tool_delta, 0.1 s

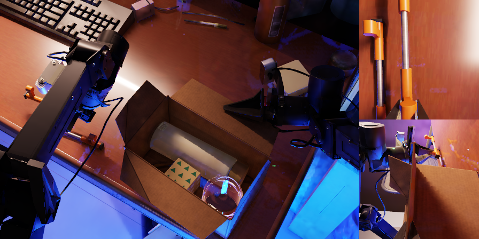R 88 742 471, -99 8 11, 10 99 14, 3. L -227 810 516, -40 90 20, 40 -2 92, 13. Camera 874, -1 86 52, 100 2 0

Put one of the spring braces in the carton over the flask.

R500500500500500500497 L501496499502502501487
